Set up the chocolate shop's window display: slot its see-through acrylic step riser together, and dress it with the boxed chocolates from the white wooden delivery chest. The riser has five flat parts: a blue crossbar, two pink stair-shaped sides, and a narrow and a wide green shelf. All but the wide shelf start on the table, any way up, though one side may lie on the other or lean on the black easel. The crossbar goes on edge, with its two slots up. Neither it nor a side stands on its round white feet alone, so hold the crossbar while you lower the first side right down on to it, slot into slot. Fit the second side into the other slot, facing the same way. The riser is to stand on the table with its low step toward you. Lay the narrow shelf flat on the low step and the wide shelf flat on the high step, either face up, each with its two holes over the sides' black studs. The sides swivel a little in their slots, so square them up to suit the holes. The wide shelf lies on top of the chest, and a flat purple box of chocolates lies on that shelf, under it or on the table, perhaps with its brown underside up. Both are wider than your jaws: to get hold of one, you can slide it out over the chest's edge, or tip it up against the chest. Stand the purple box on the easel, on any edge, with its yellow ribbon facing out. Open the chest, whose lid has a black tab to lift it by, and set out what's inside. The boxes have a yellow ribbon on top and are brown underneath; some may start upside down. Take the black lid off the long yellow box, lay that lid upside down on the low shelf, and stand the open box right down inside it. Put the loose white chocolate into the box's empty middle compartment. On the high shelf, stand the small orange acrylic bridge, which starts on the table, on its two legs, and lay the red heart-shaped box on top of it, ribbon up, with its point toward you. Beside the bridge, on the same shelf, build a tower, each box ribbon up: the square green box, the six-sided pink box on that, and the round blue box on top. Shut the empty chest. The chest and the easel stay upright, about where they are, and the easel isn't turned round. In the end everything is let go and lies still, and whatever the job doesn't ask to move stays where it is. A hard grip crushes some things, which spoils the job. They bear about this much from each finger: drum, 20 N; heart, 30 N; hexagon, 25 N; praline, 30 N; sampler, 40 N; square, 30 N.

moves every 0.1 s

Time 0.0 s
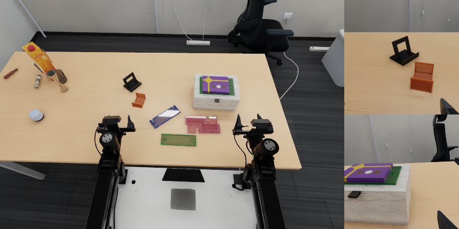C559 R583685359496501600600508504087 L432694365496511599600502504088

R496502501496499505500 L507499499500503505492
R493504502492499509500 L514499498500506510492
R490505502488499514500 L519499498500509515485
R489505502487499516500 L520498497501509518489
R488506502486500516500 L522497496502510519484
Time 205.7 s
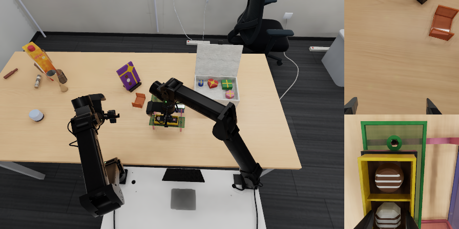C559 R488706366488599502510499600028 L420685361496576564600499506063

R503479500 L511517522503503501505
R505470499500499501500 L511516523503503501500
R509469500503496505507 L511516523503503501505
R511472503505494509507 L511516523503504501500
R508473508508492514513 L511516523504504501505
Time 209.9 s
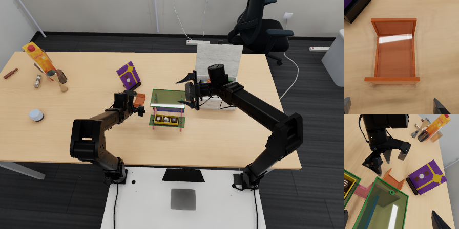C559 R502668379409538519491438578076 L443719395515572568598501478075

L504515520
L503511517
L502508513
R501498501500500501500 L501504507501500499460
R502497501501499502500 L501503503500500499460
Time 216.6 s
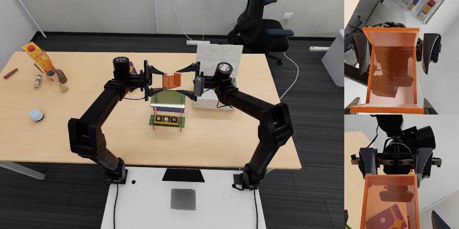C559 R500654383400495502505419559076 L491651381600506500505419559056

R486498500
R493498501501500500460
R496498501501499500460
R498498500501499500460
R499498500501500500460
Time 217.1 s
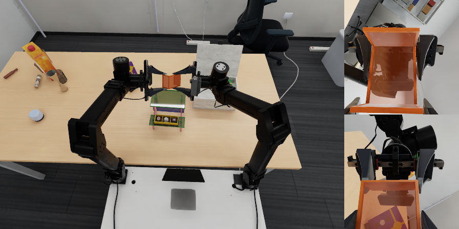C559 R498654384400496502505419559056 L491651381600506500505419559056

R499499500501500500460
R499499500501500500460
L501500500500500500516
L501500500499500500516
L501500500499500500513
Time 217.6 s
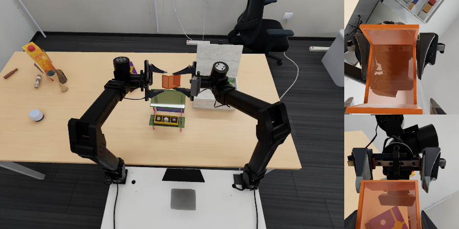C559 R497654384400496502504419559056 L492650380600505499505419558069

R500498500 L499501502
R500498500 L499501502
R500498500 L499501502
R500498500
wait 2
L493500501
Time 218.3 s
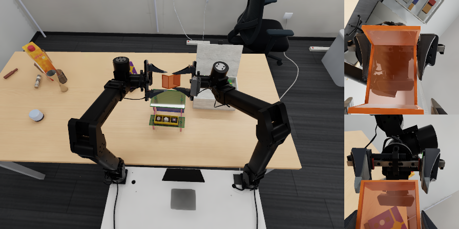C559 R497654384400496502505419559056 L491650381600505500505419559070

L486500501
R499502501499501499490 L475500498501501501500
R498504501497501498490 L469499496503501502500
R494511504491503493490 L473507492506501506500
R491517506487505490490 L480513489510500509500
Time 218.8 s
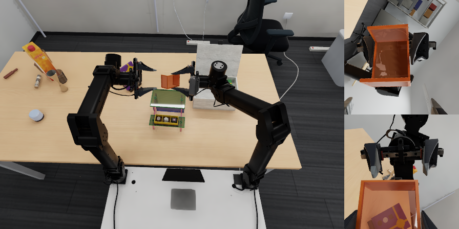C559 R496655385400500504503422563056 L479651382599511502508416554070

R490523508484507487490 L486515485513500512500
R490526508483508486490 L488512489518499514500
R490527508482508486490 L489511492518499514500
R489527508482508486490 L489511493517499514500
R489526507481507487490 L489512493516499514500
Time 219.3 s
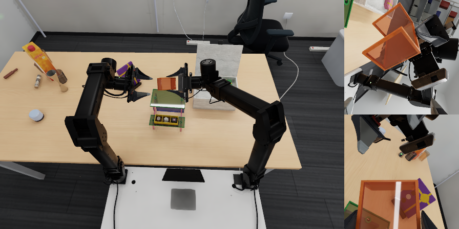C559 R490665389404522514498440580056 L474657378595530509526409531070

R490526507481507487490 L488513494516500515500
R490526506481507486490 L488512494516500515500
R491526506481508486490 L488513494516500515500
R491526504481508487490 L488512494516500516500
R491526504480508487490 L488512495516501516500
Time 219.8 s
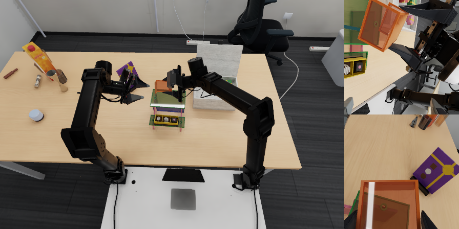C559 R485675393413545517499463593056 L468662375585548520548413508070

R491525504480508487490 L488513495515501516500
R492525504480507486490 L487513495515501516500
R492525503481507486490 L487512495515501517500
R493526502480508486490 L487512495514502517500
R493524500482507488490 L487513495514502518500
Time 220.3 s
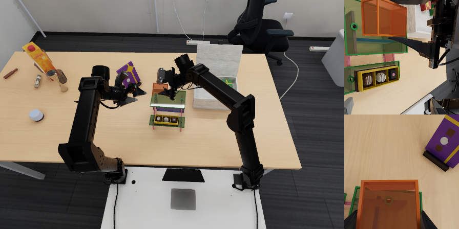C559 R480685398426566513506488599056 L462668373571562533568428488070

R495522499483506489490 L487513495513502518500
R499514497488504493490 L487512496513502518500
R502507495493502497490 L487513496513502519500
R502501495497500499490 L487513496513503519500
R500499496 L486512496512503519500
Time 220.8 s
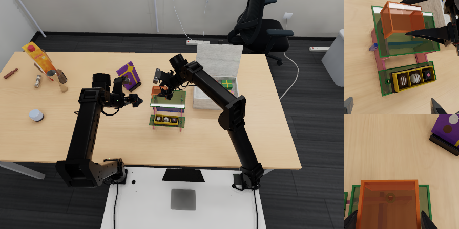C559 R479690398432573509511498599056 L455674370553572546585454473070

R501499496 L486512496511502520500
R500500496 L487512496511502519500
R500500497 L491507498507501513500
R500500497 L492506499505501511500
R500499498 L492507499505502511500
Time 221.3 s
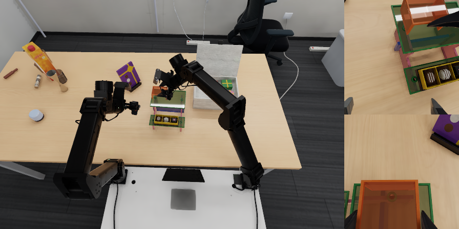C559 R479690398432573508511499599056 L451678369537575554592479467070

R499499498 L492507498505502511500
L494505498504501510500
L494505498504501509500
L494506499504501509500
L494506499504501509500
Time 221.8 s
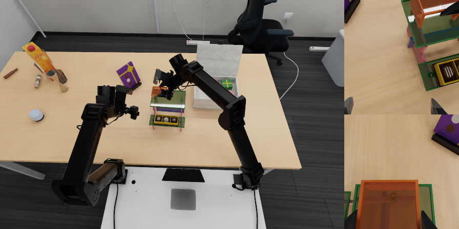C559 R479690397432573507510499599056 L448681367527576559593494464070

L495504499503501508500
L497502500501500505500
hold
hold
hold
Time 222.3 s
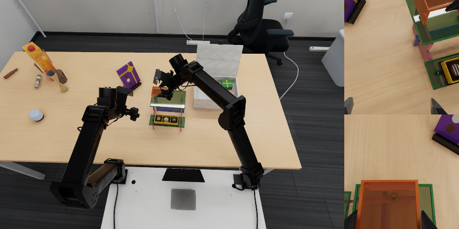C559 R479690397432573507510500599056 L447682367523576561593500464070

hold
hold
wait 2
R501502500
R501505500
R501506501500501500490
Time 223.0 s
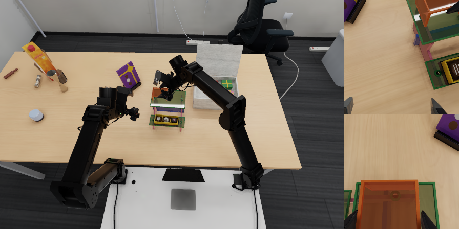C559 R479692397432573507510501599056 L447682367523576560593500464070

R501506502
R501505502
R500505503
R500503503
R501503503
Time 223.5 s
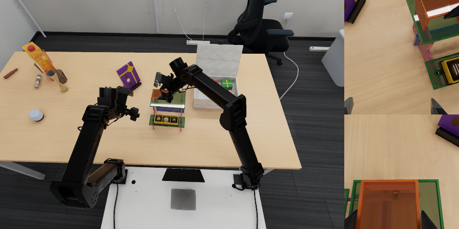C559 R479694396432573507510501599056 L447682367523576560593500464070

R501505503
R501505503
R501505503
R502505503
R503505503
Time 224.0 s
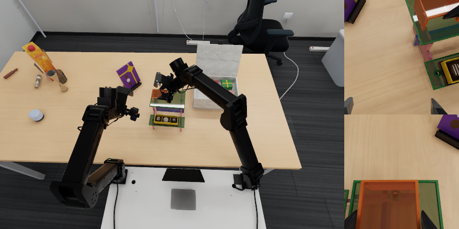C559 R479694397431572507510500599056 L447682367523576561593500464070

R503505503
R503505503
R502505503
R502505502
R502504502
R500500500500500500490
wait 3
R500500500500500500514
R500500500500500500514
R501499500500500500511
R500497499
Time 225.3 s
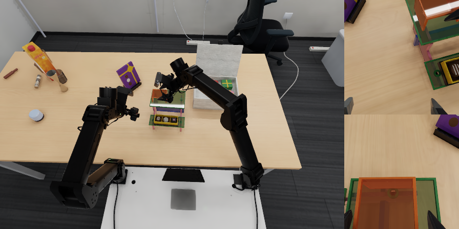C559 R479695397431572508511500599068 L447682367523576561593500464070

R509488498
R519480497
R529477499499504500500
R533477501499507500500
R532488503498510499500
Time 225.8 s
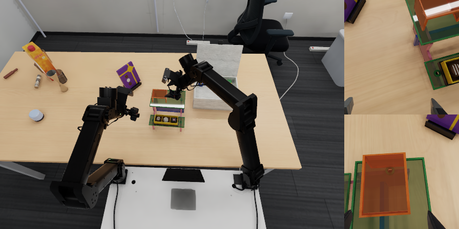C559 R491689397433573511518501598068 L447682367523576561593500464070

R530497506497513499500
R529500510497515499500
R529498511498516499500
R529497511499516498500
R529497511499516498500
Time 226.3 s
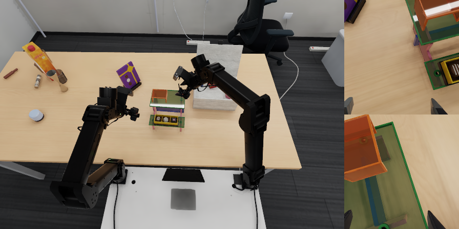C559 R506690401441577522540505591068 L447682367523576561593500464070

R530498511498516499500
R530499511498516499500
R530499511498516498500
R529498510498516498500
R530499510498516498500
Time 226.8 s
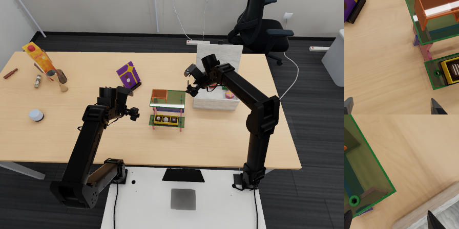C559 R521692405451581532562506578068 L447682367523576561593500464070

R530499510498516498500
R531499510498516498495
R531499510498516498495
R531500509498516498500
R531501508498516498500
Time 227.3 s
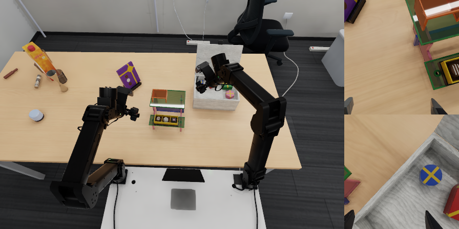C559 R536693409464584540580506559064 L447682367523576561593500464070

R531501508497516498500
R531500508497516498500
R531499508498516498500
R531499509498516498500
R532499509498516498500
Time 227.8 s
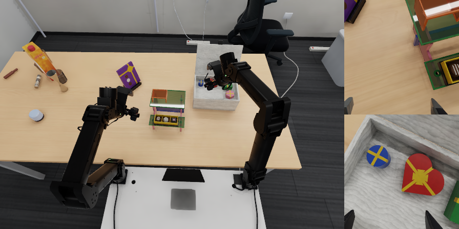C559 R551694413478588543593505537064 L447682367523576561593500464070

R532499509498516497500
R531502509497516497500
R529503508497515498500
R520502505498510499500
R516500505498509498500
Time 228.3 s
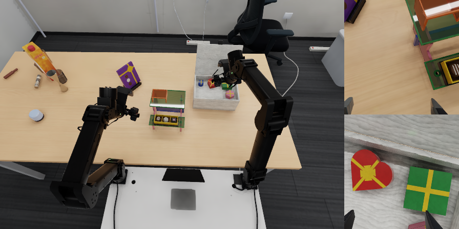C559 R564695416491590543599502516064 L447682367523576561593500464070

R514500505498508498500
R516501505498508498500
R514502503499507499500
R509500502500505499500
R506500502500504500500
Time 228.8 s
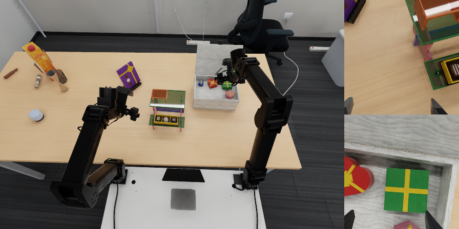C559 R570696417497591542600500506064 L447682367523576561593500464070

R506500503499504500500
R508500503499504499500
R509500502499504499500
R508500502499504499500
R505500502500503499500
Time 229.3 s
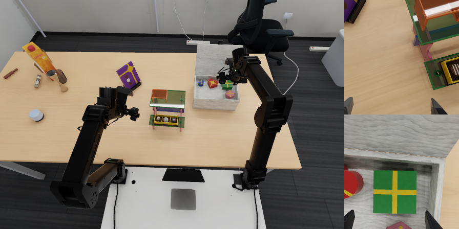C559 R573696418500591541600500501064 L447682367523576561593500464070

R502500501
hold
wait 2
R500502502
R500505503
R500505504
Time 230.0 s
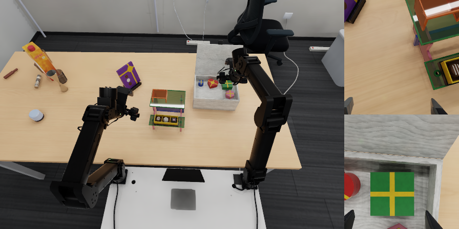C559 R573697419501591541600499500064 L447682367523576561593500464070

R500506504
R500506504
R500506504
R500507504
R500507504
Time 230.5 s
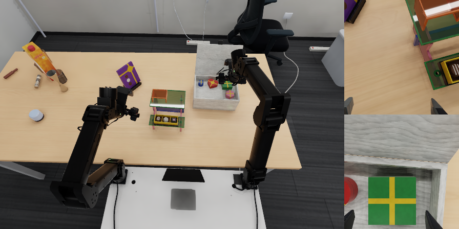C559 R573699420501591541600499500064 L447682367523576561593500464070

R501506504
R501506504
R501507505
R500507504
R500507504
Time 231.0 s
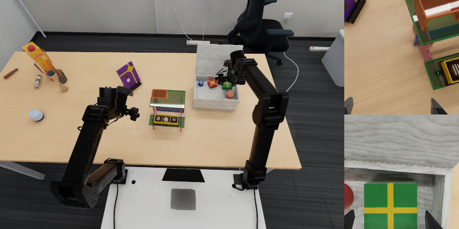C559 R573702422501591541600499500064 L447682367523576561593500464070

R500507505
R500506504
R501506504
R501506505
R501505504
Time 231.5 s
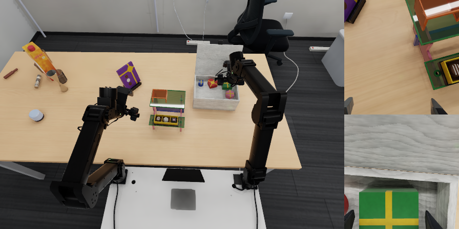C559 R573706423501591541600499499064 L447682367523576561593500464070

R500502502
hold
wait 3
R500500500500499500493
R500500500500499500493
R499500500500500500486
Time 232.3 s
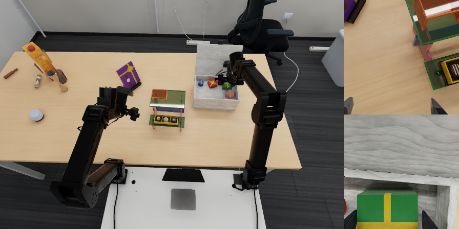C559 R574706424501591541600499500056 L447682367523576561593500464070

R499500500500500501486
R499500500500500500486
R499500500500500500493
R499500500500500500493
R500500500500500500493
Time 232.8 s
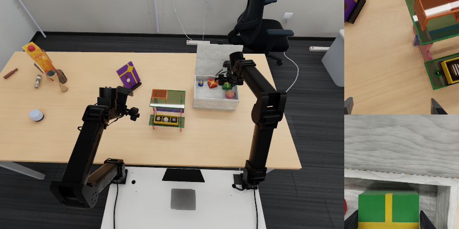C559 R574706424501591541600499500054 L447682367523576561593500464070

hold
R499488499
R498477499
R490462495
R483454491500499500490
R476463486
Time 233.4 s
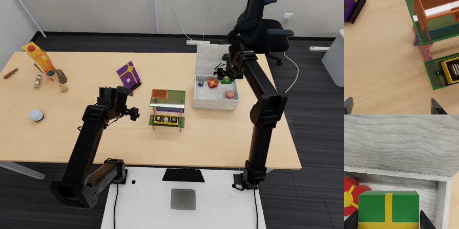C559 R568692423499590543600500502054 L447682367523576561593500464070

R474474484499499500490
R474488483498499499490
R474492485
R474493486501500499490
R474494486501500500490
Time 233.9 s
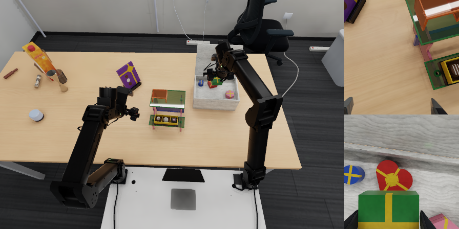C559 R555688417498591540600499506054 L447682367523576561593500464070

R475495487501500500490
R475495488501500500490
R475496488501500499490
R475497487501499499490
R475498487
